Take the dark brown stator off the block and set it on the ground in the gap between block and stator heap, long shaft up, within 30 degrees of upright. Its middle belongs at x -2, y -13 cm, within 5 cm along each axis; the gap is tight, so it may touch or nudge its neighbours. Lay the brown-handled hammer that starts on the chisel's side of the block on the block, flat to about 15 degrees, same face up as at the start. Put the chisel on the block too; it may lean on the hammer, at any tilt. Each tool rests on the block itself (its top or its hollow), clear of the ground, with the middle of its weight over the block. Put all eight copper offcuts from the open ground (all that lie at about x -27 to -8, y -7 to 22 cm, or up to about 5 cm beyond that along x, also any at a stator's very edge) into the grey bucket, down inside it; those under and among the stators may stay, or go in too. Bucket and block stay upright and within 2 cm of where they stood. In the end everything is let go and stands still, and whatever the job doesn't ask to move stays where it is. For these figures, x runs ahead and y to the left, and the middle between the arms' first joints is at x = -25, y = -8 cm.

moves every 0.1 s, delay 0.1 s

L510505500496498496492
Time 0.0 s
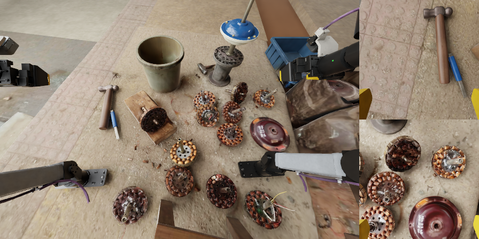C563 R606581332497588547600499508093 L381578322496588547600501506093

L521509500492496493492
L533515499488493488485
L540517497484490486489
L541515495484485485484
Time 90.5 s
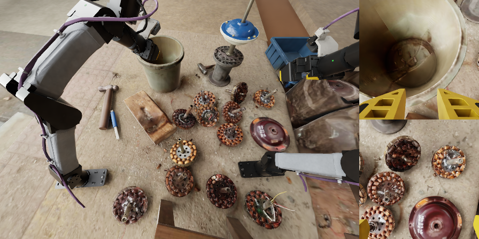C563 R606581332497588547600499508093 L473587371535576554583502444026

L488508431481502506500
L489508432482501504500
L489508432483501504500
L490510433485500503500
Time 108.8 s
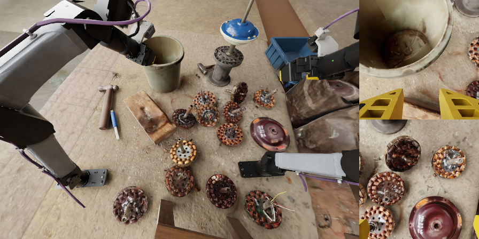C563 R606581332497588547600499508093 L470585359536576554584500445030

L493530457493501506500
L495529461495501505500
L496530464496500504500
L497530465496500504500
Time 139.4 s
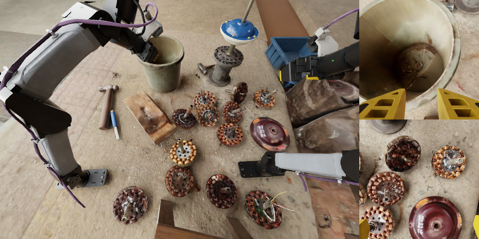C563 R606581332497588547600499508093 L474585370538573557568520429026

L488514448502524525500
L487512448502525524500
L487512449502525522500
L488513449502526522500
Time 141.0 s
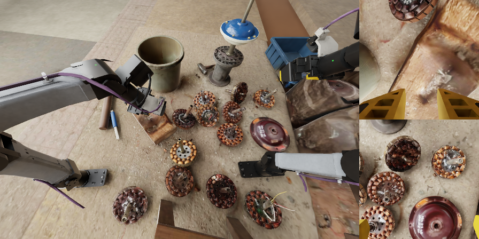C563 R606581332497588547600499508093 L472614319525594524467532411026

L499518454500517507500
L499518455500516507500
L501518456500513506500
L502518458500511505500
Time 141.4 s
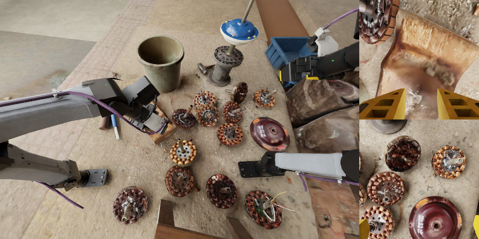C563 R606581332497588547600499508093 L474621308524595518453528416026

L502518459500509505500
L502519461500507504500
L503522462500505504500
L502525463500504504500
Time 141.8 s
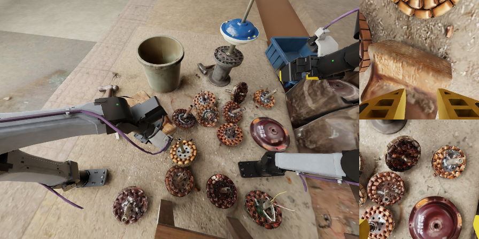C563 R606581332497588547600499508093 L480628294524596513442525423026

L501528470500503505500
L500530478500502505500
L497531485500501506500
L495530488500500506500
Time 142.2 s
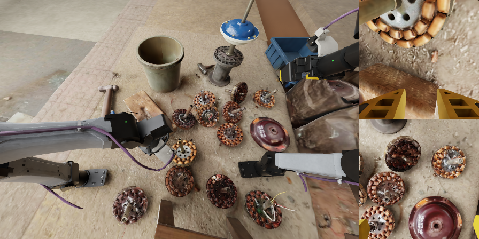C563 R606581332497588547600499508093 L484635285525596511439525425026

L494525488500501506500
L493521489500501506500
L490516491500501506500
L487516493500500507500
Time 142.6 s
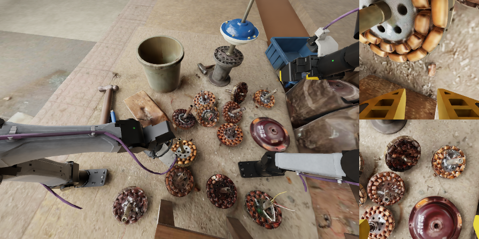C563 R606581332497588547600499508093 L486640283526596511438525425026

L486518494500500507500
L486520494500500508500
L486521494500501508500
L486520495500501507500
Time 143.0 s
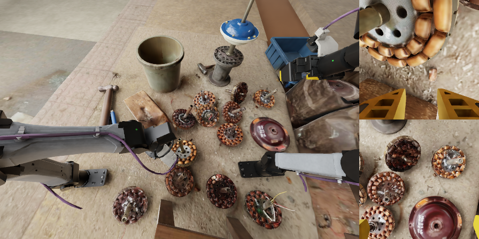C563 R606581332497588547600499508093 L487642284526596511439525425026

L485517494500501507500
L484514494501501507500
L484511495501501507500
L484511494501501508500
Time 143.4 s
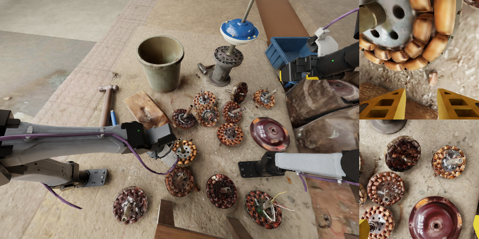C563 R606581332497588547600499508093 L488644284526596511439525425026

L483511494500501508500
L483511494500501508500
L484510494500501508500
L487507495500501506500
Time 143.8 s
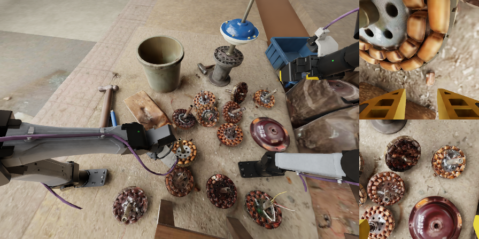C563 R606581332497588547600499508093 L487645283525596511438525425026

L491504497500500505500
L492503498499500503500
L495501499
L498500499
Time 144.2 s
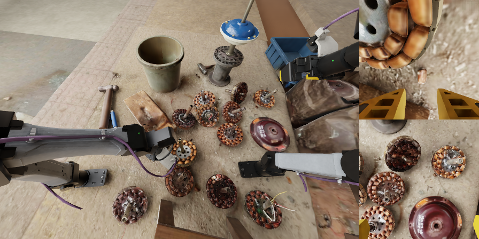C563 R606581332497588547600499508093 L484646282521597511437522426026

hold
hold
hold
hold
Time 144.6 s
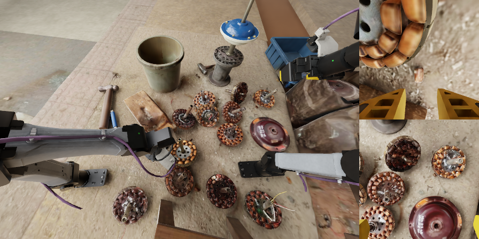C563 R606581332497588547600499508093 L484647282520597511437522426026

L501498501
L501499501
L501499501
L501499501
L501499501
L501499501
L501499501
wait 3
L503505502
L504510502501499500500
L505514502
L505515502
L505513503
L505509502
L504508502
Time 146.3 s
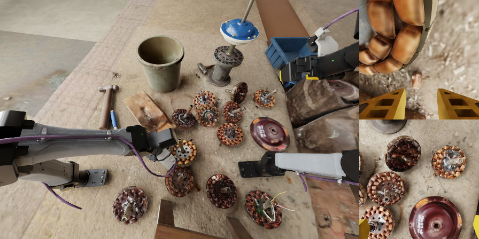C563 R606581332497588547600499508093 L484650282519598511436520426026

L503507502
L503506502
L502506502
L502507501
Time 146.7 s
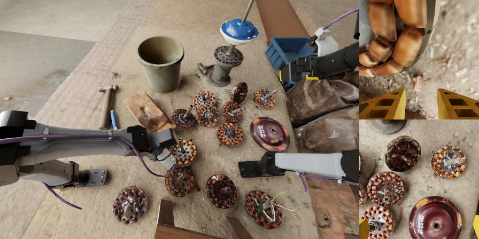C563 R606581332497588547600499508093 L485650282519598511437521426026

L501508501
L501509501
L502509501
L502510501
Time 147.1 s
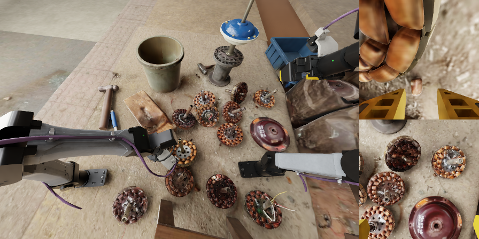C563 R606581332497588547600499508093 L485652282519598511437521426026

L502507501
L502504501
L502503501
L502503501
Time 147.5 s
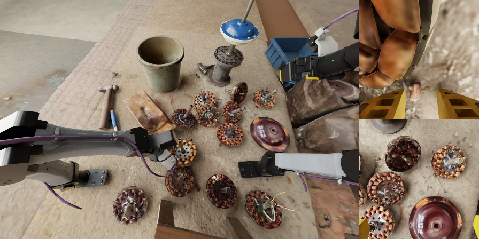C563 R606581332497588547600499508093 L485654282519598511437521426026

L502503501
L502503501
L502503501
L502503501
L502503501499499500474
L502503501500499500474
L501502501500499500491
L501502501
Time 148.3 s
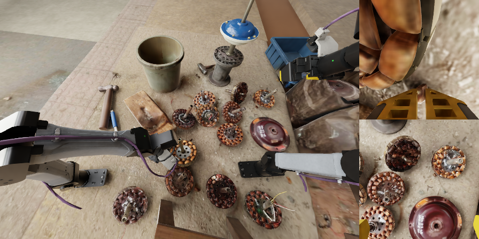C563 R606581332497588547600499508093 L485654282519598511437521426003

L501503501
L501503501
L498486500
L494470500500498499498
L491448508503495498498
L490427517506492496498
L493415533510487492498
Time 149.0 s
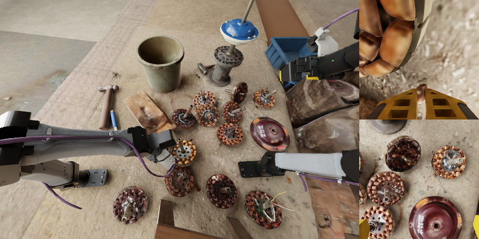C563 R606581332497588547600499508093 L483649283519598512438521425003

L492417544512484491498
L488428551513481491498
L488436554514480491498
L490439557514480489498
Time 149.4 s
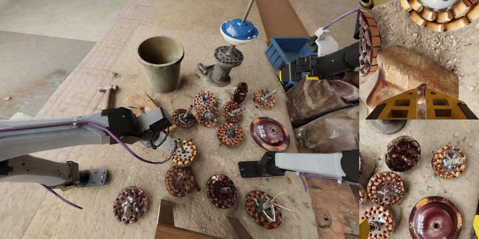C563 R606581332497588547600499508093 L484628296526593526453536420003

L493437559515480486498
L496435561516480483498
L498433562516480481498
L502430564516481478498
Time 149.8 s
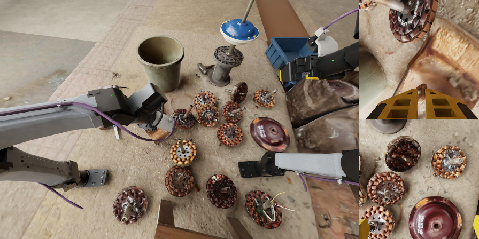C563 R606581332497588547600499508093 L481616314526587542472548417003

L505442547513486481498
L505444548513486481498
L505446552511485480498
L505439564511483476498
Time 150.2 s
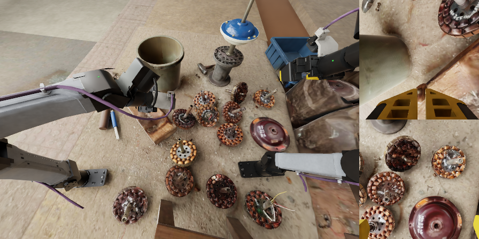C563 R606581332497588547600499508093 L481604328531578554493559420003

L504450552509486480498
L505452550507487480498
L506451551505487479498
L507446558503486476498
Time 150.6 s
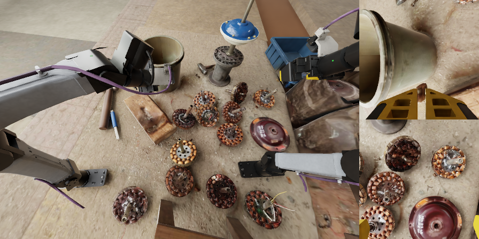C563 R606581332497588547600499508093 L480592345532569565515564424003

L500446560501484475498
L498455550498486476498
L500465540496489478498
L499477536493490479498
